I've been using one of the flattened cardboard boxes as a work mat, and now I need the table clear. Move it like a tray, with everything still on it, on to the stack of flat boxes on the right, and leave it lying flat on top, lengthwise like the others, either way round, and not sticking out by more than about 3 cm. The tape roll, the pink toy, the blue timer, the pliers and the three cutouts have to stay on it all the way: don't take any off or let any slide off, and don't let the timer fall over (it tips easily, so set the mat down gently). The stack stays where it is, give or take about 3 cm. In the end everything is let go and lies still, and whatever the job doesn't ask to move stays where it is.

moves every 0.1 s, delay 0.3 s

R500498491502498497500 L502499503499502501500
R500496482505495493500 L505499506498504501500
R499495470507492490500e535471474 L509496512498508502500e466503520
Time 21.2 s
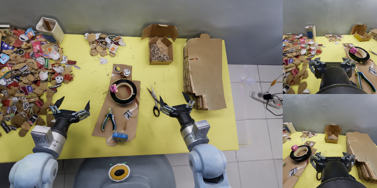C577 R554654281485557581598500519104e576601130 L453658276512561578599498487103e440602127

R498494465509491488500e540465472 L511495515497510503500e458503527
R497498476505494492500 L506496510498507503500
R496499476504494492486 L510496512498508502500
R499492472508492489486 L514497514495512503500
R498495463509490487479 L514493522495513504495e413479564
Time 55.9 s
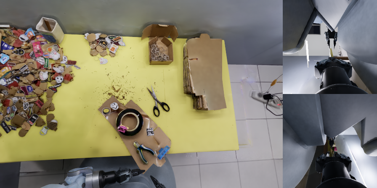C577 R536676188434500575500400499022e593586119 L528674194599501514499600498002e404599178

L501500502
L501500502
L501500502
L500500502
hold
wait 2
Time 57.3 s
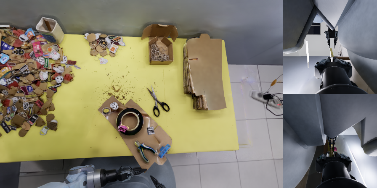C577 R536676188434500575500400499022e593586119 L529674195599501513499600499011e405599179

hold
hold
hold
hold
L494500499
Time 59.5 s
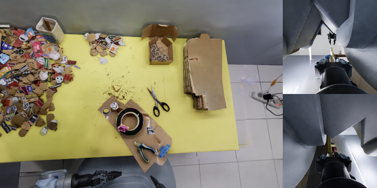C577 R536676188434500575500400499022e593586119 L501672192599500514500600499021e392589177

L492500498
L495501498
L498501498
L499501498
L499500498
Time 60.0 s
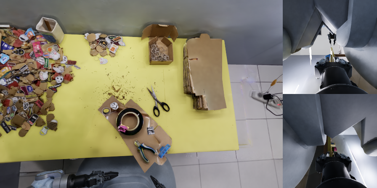C577 R536676188434500575500400499022e593586119 L497671192599500514500600499021e391588177

L499500498
hold
hold
hold
hold
R497500503500502500500
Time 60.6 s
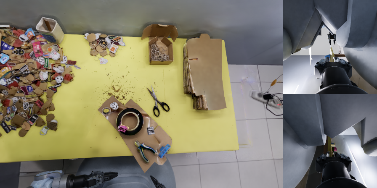C577 R536676188434500575500400499022e593586119 L497672192599500514500600499021e391588177

R493500506500505501500
R489499510500507501500
R488499513500507500500
R489498514501504500500
R491498514
R494499511e504503505
R494499509500500500495e505502505
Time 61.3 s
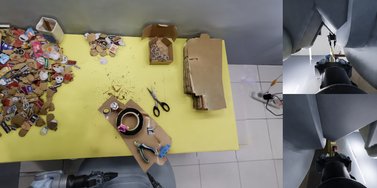C577 R531676191441500581500400500022e588587117 L497671192599500514500600499021e391588177

R494499507500500500495
R494499508
R495499507
R495499507
R495499506
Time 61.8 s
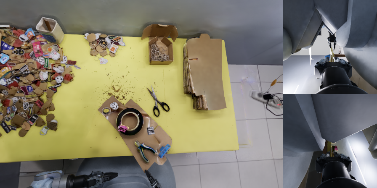C577 R528676196442500581500400499018e588588118 L497671192599500514500600499021e391588177

R496499505500500500491e505502505
R498499502500500500491e506501505
R499499501500499500491
hold
R499499502
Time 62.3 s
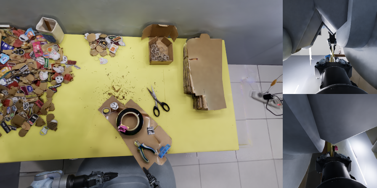C577 R527676199442500582500400500013e588589119 L497671192599500514500600499021e391588177

hold
R499500501500500500496
hold
hold
hold
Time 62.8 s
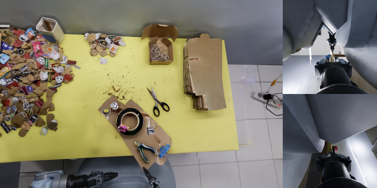C577 R526675199442500581500400499003e590589120 L497671192599500514500600499021e391588177

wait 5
R501498500
R501496500
R501491500
R502486500
R502482501
R502480502
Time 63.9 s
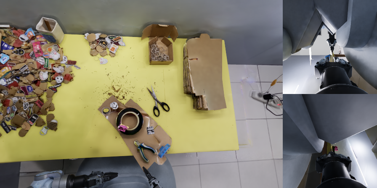C577 R526675199442500581500400500002e590588119 L497671192599500514500600499021e391588177

R502482502502501501499
R502484502
R501490501
R501494501
R501496501
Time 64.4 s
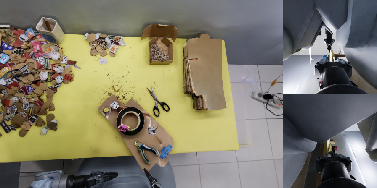C577 R527669199442501581500400500002e593583116 L497671192599500514500600499021e391588177

R501496501
R501496501
R501497501
hold
hold
hold
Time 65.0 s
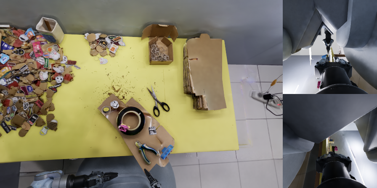C577 R527667199442500582500400500002e594582116 L497671192599500514500600498021e391588177

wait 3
R501496501
R502492501
R505484503500502500498
R506478505
R509472509500503500498
R513469514500504500498
R517473519500506500498
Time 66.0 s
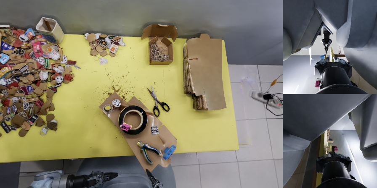C577 R529663200443499582500400499002e596579114 L497671192599500514500600498021e391588177

R521478523501507500498
R523485525501507500498
R523491525500507500498
R523496526500507500498
R523498526500507500498
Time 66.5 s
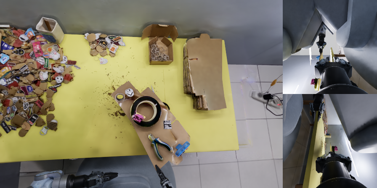C577 R537651209452499587500400499002e600571110 L497671192599500514500600498021e391588177

R524499527500507500498
R524499528501507500498e502506506
R524499528501507500498e502507507
R523500528500507500498
R524499527500507500498
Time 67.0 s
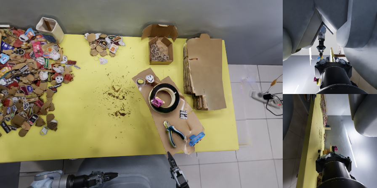C577 R550649221463500593500400500002e600571111 L497671192599500514500600498021e391588177

R524498528501507500498
R525499529500507500498
R525500529500507500498
R525499529501508500498
R524499529501508500498
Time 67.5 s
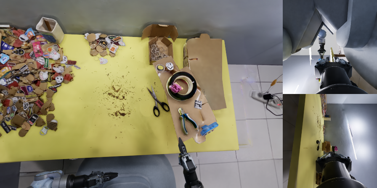C577 R563649235476500597500400500002e600575113 L497671192599500514500600498021e391588177

R515500517500505500498
R515500518500504500498
R519502524500506500498
R515499521501505499498
R514501520500505500498
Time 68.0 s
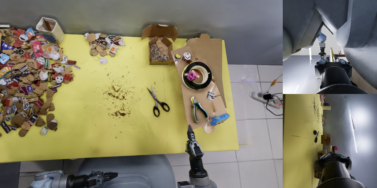C577 R573649247487499599500400499002e598579116 L497671192599500513500600498021e391588177

R517504526499506500498
R515500523501505499498
R510501524501505500498
R508506527500505500498
R507503528501504500498
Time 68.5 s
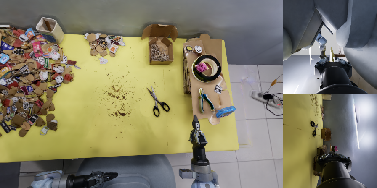C577 R581649258497499600500400499002e596585120 L497671192599500513500600498021e391588177

R504506521501503500498
R502510516500503500498
R500511513
R500508511500501500498
R500507509
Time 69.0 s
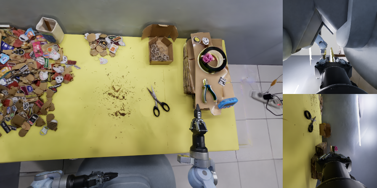C577 R585651269504498600500400498002e593592126 L497671192599500513500600498021e391588177

R499505505
R499506502
R499508501
R498509502500501500498
R498509502
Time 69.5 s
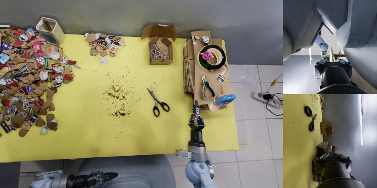C577 R586654273506498600500400498002e591596130 L497671192599500513500600498021e391588177

R498506501e503502505
R499503500e505500504
hold
hold
hold
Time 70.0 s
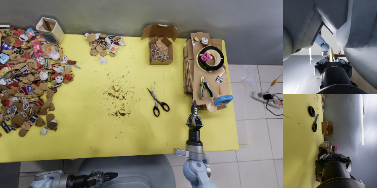C577 R585657273507498600500400498002e590597132 L497671192599500513500600498021e391588177

hold
R500502501
R501504501
R501506502
R501508502
R500505501
R500504500500499500498
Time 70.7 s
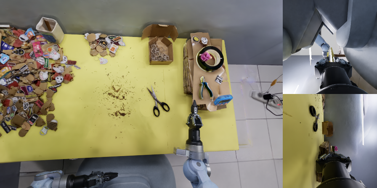C577 R586658274507498600500400498002e591598133 L497671192599500513500600498021e391588177

R500503500
R500504500
R500503500
R499503500
R499503500
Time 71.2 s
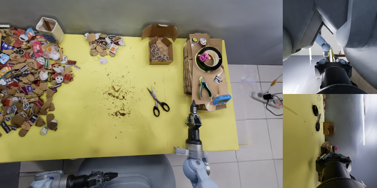C577 R586660274506497600500400497002e590599134 L497671192599500513500600498021e391588177

R499503500
R499503500
R499503500
R499502500
hold
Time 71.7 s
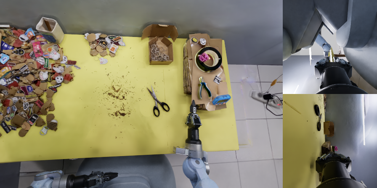C577 R586661274506497600499400497002e590599135 L497671192599500513500600498021e391588177

R499502499
R499502499
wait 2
R499501499499500500514
R500502499499500500507
R500501499500500500513
R501501500500500500508
R501502500500500500529
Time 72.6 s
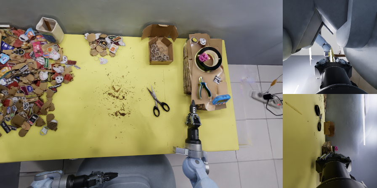C577 R586662275506497600500400497006e590599135 L497671192599500513500600498021e391588177

R501501500500500500525
R500500500500500500517
R500500500500500500505
hold
hold
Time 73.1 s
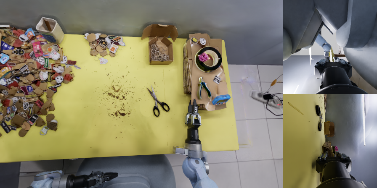C577 R586662274505497600500400497037e590599135 L497671192599501513500600498021e391588177

hold
R500500496
R500500491
R499501482
R499500476
R499499471
R499497471
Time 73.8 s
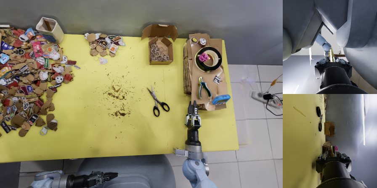C577 R586662272505497600500400497040e590598134 L497671192599501513500600498021e391588177

R499498481
R500488486e508487488
R500476486e512481483
R498475487
R498478492
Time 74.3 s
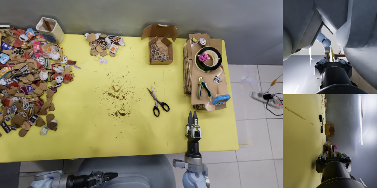C577 R585661260506498600500400498040e591593126 L497671192599501513500600498021e391588177

R501486497
R501494500
hold
hold
hold
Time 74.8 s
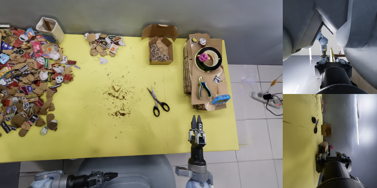C577 R584652256505498600500400498040e594587121 L497671192599501513500600498021e391588177

hold
hold
hold
hold
hold
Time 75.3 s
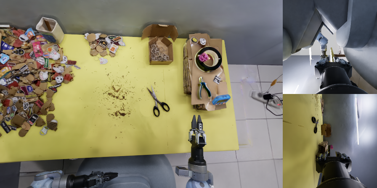C577 R584652256505498600500400498040e594587121 L497671192599501513500600498021e391588177

hold
hold
hold
hold
hold
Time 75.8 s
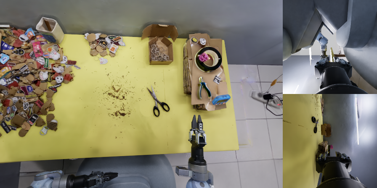C577 R585652256505497600500400498040e594587121 L497671192599501513500600498021e391588177

hold
hold
hold
hold
hold
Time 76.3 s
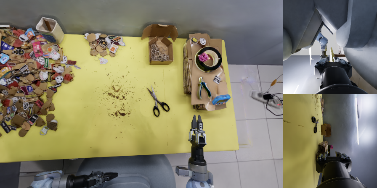C577 R585652256505497600500400497040e594587121 L497671192599501513500600498021e391588177

done
